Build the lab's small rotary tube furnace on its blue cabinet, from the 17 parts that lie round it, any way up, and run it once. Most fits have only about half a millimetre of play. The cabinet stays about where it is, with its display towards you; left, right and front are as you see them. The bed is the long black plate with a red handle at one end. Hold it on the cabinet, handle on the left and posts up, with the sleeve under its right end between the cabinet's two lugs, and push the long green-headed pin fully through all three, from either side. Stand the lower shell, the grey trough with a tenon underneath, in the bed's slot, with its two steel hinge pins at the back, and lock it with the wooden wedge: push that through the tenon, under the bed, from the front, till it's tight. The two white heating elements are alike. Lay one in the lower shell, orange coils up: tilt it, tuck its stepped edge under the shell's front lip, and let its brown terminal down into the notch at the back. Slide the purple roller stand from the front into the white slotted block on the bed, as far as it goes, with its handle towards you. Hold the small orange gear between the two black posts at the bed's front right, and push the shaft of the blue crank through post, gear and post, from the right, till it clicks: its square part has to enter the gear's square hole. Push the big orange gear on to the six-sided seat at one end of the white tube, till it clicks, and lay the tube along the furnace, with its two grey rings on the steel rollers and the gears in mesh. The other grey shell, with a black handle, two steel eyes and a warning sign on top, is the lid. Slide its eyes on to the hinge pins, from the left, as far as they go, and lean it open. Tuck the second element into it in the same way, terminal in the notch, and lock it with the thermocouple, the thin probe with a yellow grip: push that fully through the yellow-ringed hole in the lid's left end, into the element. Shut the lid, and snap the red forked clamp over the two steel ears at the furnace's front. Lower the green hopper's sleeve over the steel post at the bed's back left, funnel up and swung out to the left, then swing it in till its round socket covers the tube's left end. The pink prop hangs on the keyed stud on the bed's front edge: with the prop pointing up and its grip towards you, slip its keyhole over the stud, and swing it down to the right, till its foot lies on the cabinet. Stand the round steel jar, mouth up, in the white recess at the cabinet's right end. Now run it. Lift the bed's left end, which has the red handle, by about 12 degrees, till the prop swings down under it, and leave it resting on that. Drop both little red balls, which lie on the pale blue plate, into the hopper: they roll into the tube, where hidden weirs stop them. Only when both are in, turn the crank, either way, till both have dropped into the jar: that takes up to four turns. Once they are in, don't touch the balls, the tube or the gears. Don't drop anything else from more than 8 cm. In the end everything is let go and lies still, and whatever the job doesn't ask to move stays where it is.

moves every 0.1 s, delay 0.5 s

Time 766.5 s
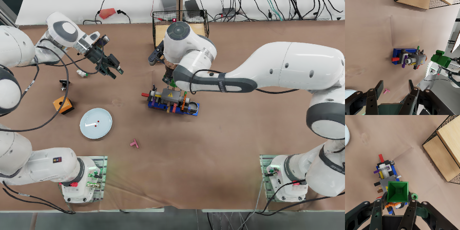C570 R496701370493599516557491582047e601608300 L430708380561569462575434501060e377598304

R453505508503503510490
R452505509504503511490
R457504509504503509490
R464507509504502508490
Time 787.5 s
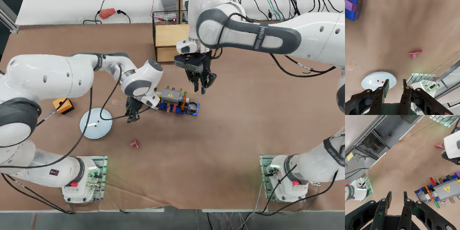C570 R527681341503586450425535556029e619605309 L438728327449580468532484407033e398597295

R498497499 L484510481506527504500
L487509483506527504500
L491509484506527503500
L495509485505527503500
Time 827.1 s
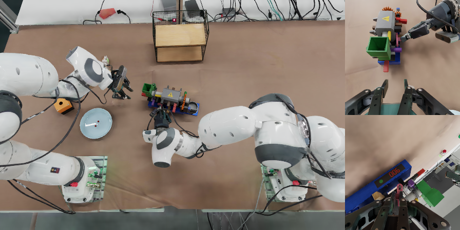C570 R480742350491541591425437521010e571632286 L440732364548587488476499403038e386593290

R501499499501502508490
R500498499501502505490
R500498499501502504490
R500498499501502503490
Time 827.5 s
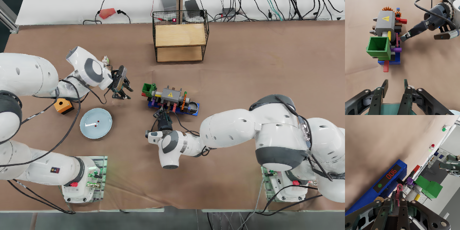C570 R481743350483534593439422517010e571631285 L440732364548587488476499403038e386593290

R500498499501502503490
R500498499501501503490
R500498499
R500498499
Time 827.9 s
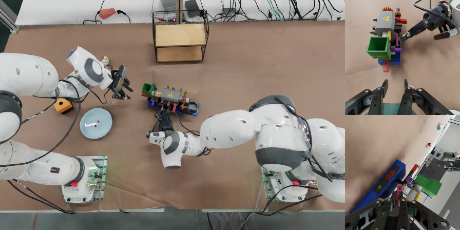C570 R481743350481532593444419516010e571631284 L440732364548587488476499403038e386593290

R500498499
R500498499
R500498500
R499498500
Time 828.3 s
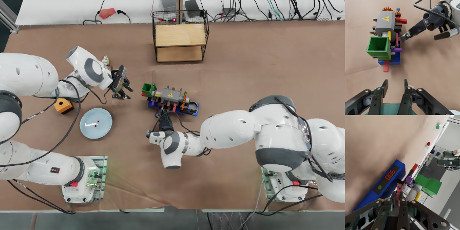C570 R481743350481532593446418517010e571631284 L440732364548587488476499403038e386593290

R499498500501500500514
R499498500501500500513
R499498500501500500513
R498499499500500500505
R497500498
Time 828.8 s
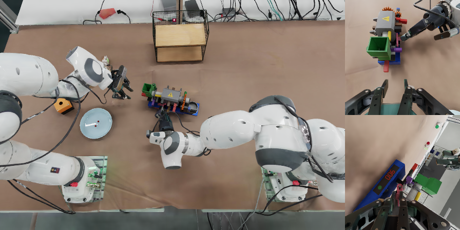C570 R482743350481531593447417517010e571631284 L440732364548587488476499403038e386593290

R497501498
R497501499
R497501499
R497501499
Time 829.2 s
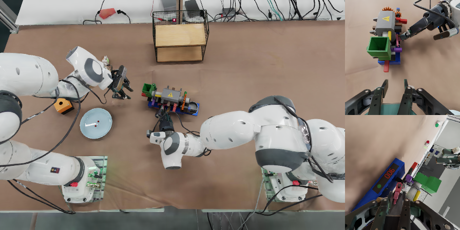C570 R482743350482530594446417516023e571631284 L440732364548587488476499403038e386593290

R497501500
R498501500
R498502500
R498504500
R498506500498500500500
R498508500
R498510500497500501500
R498511500496501501500
R499513501496501501500
R499514502496501501500
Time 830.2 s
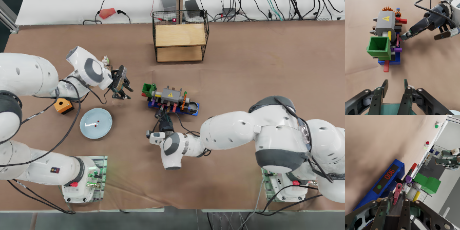C570 R482743350481530593447417516023e571631284 L440732364548587488476499403038e386593290

R500515503496501501500
R500515503495502501500
R499514503495502501500
R499514503495502501500
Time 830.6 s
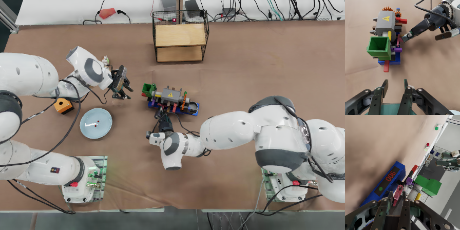C570 R481744349480532593447417518023e571631284 L440732364548587488476499403038e386593290

R499513503495502500500
R499512502496502500500
R500510500497502500500
R500508497498502500500
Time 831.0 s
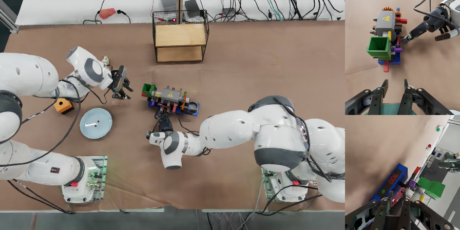C570 R480747349480535591448417520023e570632285 L440732364548587488476499403038e386593290

R500506493
R500505491
R501505493
R502504493
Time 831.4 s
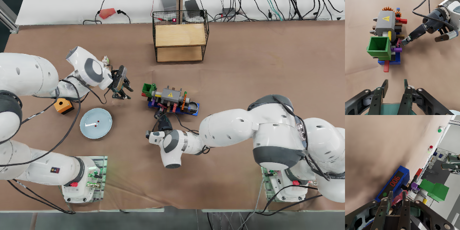C570 R480749349479538590448417522023e570633286 L440732364548587488476499403038e386593290

R503503493499503499500
R504503492499503499500
R504503491499503499500
R505502490500504499500
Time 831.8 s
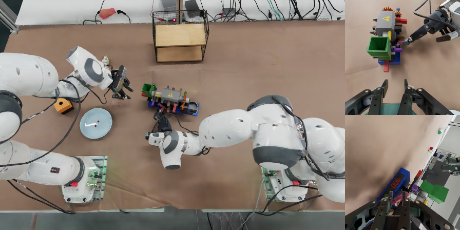C570 R479749347478538590448417523023e570633285 L440732364548587488476499403038e386593290

R506502492500504499500
R506502495500504499500
R506502498500504499500
R507502500500504499500
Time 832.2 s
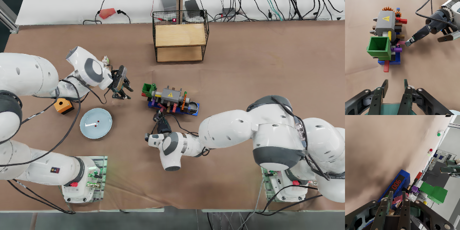C570 R478749345477539589448418523023e570633285 L440732364548587488476499403038e386593290

R507502500500504499500
R507502500500504499500
R505502499500503499500
R503502499
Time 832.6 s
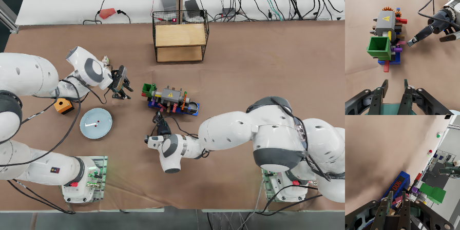C570 R477749343477539589448418523023e570633284 L440732364548587488476499403038e386593290

R501502499
hold
hold
hold
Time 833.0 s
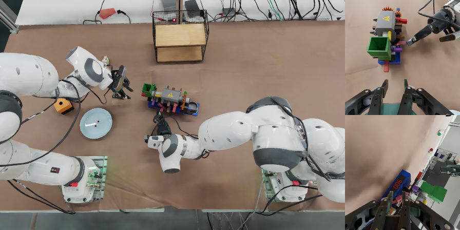C570 R478749343479539590449418524023e570633284 L440732364548587488476499403038e386593290

hold
hold
hold
hold
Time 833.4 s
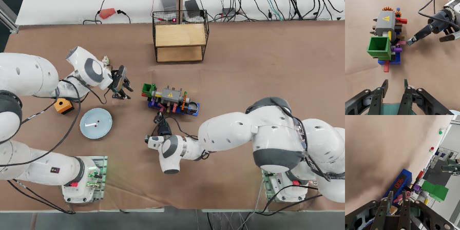C570 R479750343481539590449418525023e570633284 L440732364548587488476499403038e386593290

hold
R499500498500500500477
R497499496500500500477
R496499500500500500477
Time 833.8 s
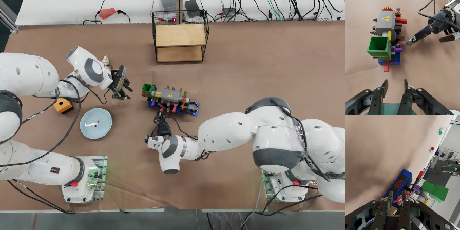C570 R479750343481539590449418525023e569633284 L440732364548587488476499403038e386593290

R496499503500500500493
R497499504
R499500504
R500501504
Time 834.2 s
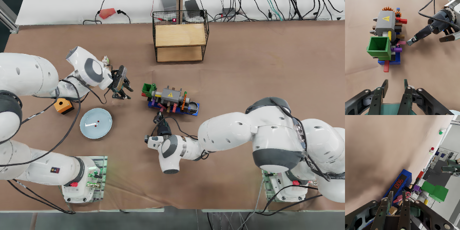C570 R479750343481539590449418525015e569634284 L440732364548587488476499403038e386593290

R501501505
R501501506
R502501507
R502501508
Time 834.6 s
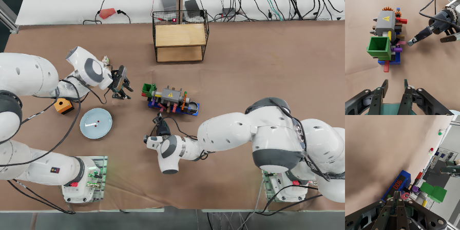C570 R478749343481539590448418525000e569634284 L440732364548587488476499403038e386593290

R502501508
R501501507 L507501506
R501501507 L514502511
R501501507 L525507519
R500501507 L534512525
R500501506 L534520522
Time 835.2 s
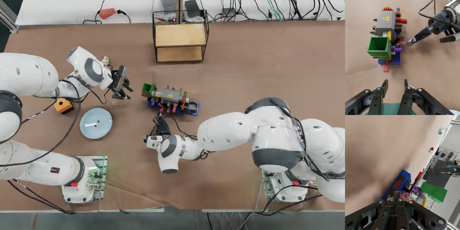C570 R478749343481539590449418525000e569634284 L440732364548587488476499403038e387593290

R500501505 L532526516
R499501504 L524528509
R499501504 L518526504
R498501500 L511516503
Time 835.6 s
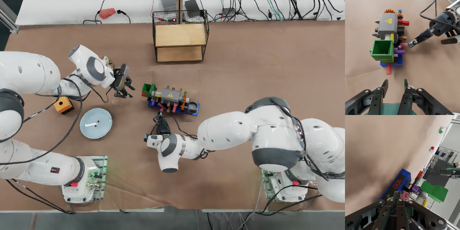C570 R478749344481539590449418525000e569634285 L444731367548587488476500403038e387594293

R497501495 L507508502
R495501488 L505501502
R494501482 L504498502
R497498472 L503498501
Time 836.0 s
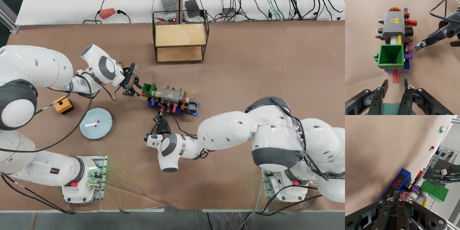C570 R479749345482539590449418525000e569634285 L452738371547587487475499403038e391598301

R502494465 L503498501
R515489462 L503498500
R525485464 L503499500
R530483471
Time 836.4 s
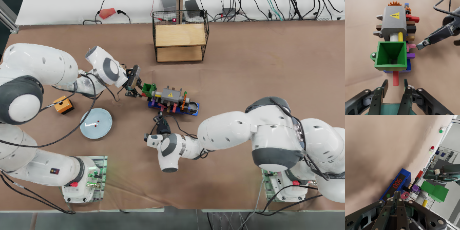C570 R478749344481539590449418525000e569634284 L454741371547587487475499403038e392600305

R533480478
R533478484
R532479487 L498499500
R529480488 L498499500
